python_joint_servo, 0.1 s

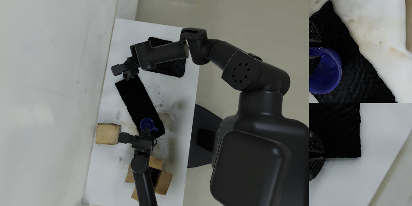R joints -29 -36 42 -62 -22 37 25, 489 -318 27, 34 23 -91, 57 -82 0, 9. L joints -44 26 -85 -86 126 23 57, 305 -6 68, 0 -21 -98, 0 -98 21, 22. Camera 266 -73 1148, 2 -10 -99, -99 -15 0
right.servo_j([-0.504, -0.631, 0.738, -1.083, -0.387, 0.644, 0.443])
right.gripper.move(0.009)
left.servo_j([-0.768, 0.462, -1.481, -1.494, 2.194, 0.406, 0.994])
left.gripper.move(0.022)

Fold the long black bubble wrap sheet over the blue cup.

right.servo_j([-0.480, -0.669, 0.719, -1.187, -0.414, 0.703, 0.424])
right.gripper.move(0.000)
left.servo_j([-0.783, 0.518, -1.450, -1.602, 2.231, 0.399, 1.055])
left.gripper.move(0.024)
